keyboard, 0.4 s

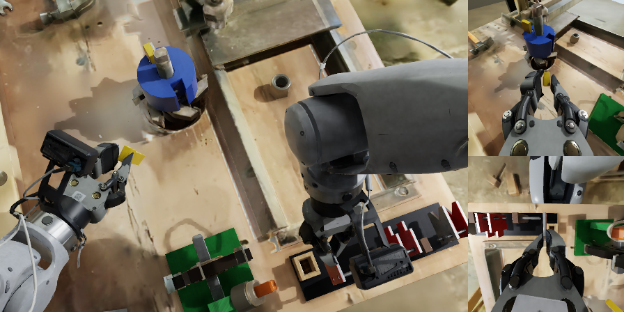R 145 674 73, 13 86 -50, -94 -5 -33, 4. L -178 665 221, 44 37 82, 88 0 -47, 13. Camera 798, 0 95 32, 100 0 0

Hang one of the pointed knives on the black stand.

R> f7 x4 L> x13
